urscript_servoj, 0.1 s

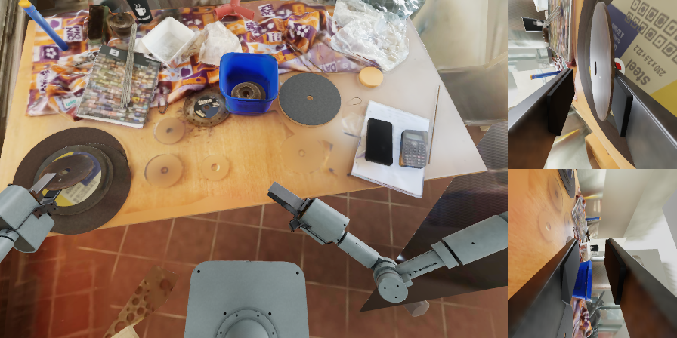R joints -4 70 -44 -105 -71 68 37, 459 -63 155, 59 80 -6, 9 1 100, 27. L joints -69 -19 113 -117 74 50 -44, 492 563 78, 86 5 -50, -50 -3 -86, 35. Base. Head 0 70. Camera 304 2 754, 34 -2 -94, 1 -100 2
servoj([-0.0664, 1.2213, -0.7710, -1.8281, -1.2318, 1.1827, 0.6432]) # right
rq_move(177) # right
servoj([-1.2016, -0.3377, 1.9750, -2.0375, 1.2873, 0.8813, -0.7620]) # left
rq_move(155) # left
set_base([0.000, 0.000, 0.0000])
set_head([-0.0019, 1.2232])

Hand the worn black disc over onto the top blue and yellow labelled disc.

rq_move(179) # right
servoj([-1.2182, -0.3765, 2.0001, -2.0026, 1.3324, 0.8716, -0.7758]) # left
rq_move(154) # left
set_head([-0.0006, 1.2232])
